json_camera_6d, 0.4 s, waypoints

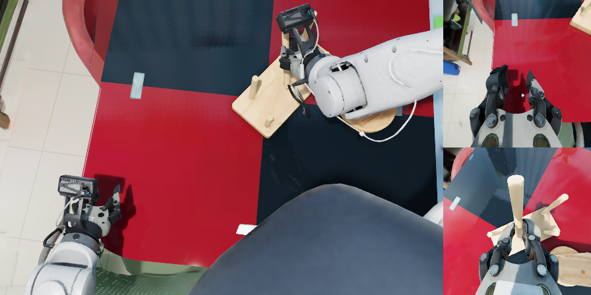R 153 -229 910, -32 -51 80, 92 -37 13, 14. L -255 93 874, 10 -63 77, 99 11 -3, 35. Camera 997, 0 -27 -96
{"right": {"position": [0.153, -0.229, 0.910], "rotation": [-0.227, -0.777, -0.587, 0.921, -0.367, 0.129], "gripper": 0.014}, "left": {"position": [-0.255, 0.093, 0.874], "rotation": [0.068, -0.765, -0.640, 0.993, 0.113, -0.031], "gripper": 0.035}}

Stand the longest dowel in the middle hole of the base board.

{"right": {"position": [0.155, -0.243, 0.916], "rotation": [-0.225, -0.731, -0.644, 0.906, -0.401, 0.139], "gripper": 0.000}, "left": {"position": [-0.255, 0.093, 0.874], "rotation": [0.068, -0.765, -0.640, 0.993, 0.113, -0.031], "gripper": 0.036}}
